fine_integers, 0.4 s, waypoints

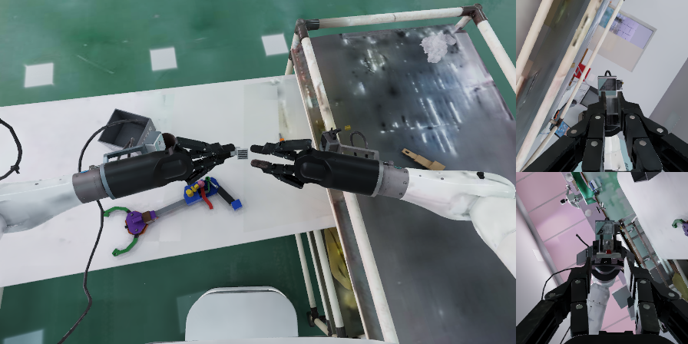R 341 -26 308, 26 95 -18, -48 -4 -88, 35. L 359 32 294, 33 -93 -14, 49 4 87, 12. Camera 138 0 809, 32 -6 -95, -2 -100 5
34110,-2576,30801,-16364,6309,1433,3480,35928,3204,29394,15702,6931,-1136,1159

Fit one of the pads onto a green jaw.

33616,-4367,30944,-16391,6365,1427,3441,31026,11235,23937,18961,4038,1531,0
